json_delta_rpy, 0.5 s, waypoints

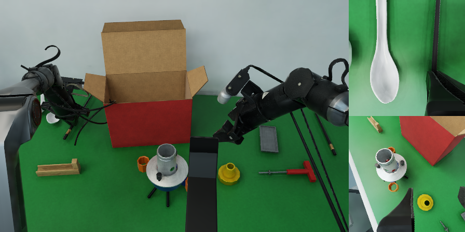R 323 -87 212, 31 54 -79, 87 -50 0, 72. L 496 360 29, 24 -5 -97, -17 -99 1, 6. Camera -196 11 752, 71 3 -70, 5 -100 0

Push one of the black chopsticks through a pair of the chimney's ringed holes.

{"right": {"position": {"x": 0.0, "y": 0.1, "z": 0.2}, "grip": 0.73}, "left": {"position": {"x": -25.9, "y": 5.9, "z": 34.7}, "rotation": {"roll": 0.7, "pitch": 0.2, "yaw": -4.1}, "grip": 0.00}}
